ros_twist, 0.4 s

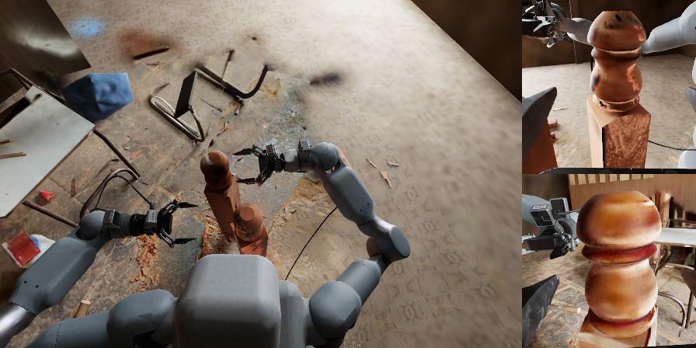R 436 36 709, -13 99 -3, 99 13 0, 101. L 262 145 681, 7 -100 -2, -100 -7 -1, 101. Camera 17 -46 1462, 47 0 -88, 0 -100 1

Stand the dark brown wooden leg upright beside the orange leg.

right_twist: {linear: {x: 0.008, y: -0.051, z: 0.001}, angular: {x: 0.00, y: 0.00, z: 0.00}}
right_gripper: {position: 0.101}
left_twist: {linear: {x: 0.000, y: 0.000, z: 0.000}, angular: {x: 0.00, y: 0.00, z: 0.00}}
left_gripper: {position: 0.101}
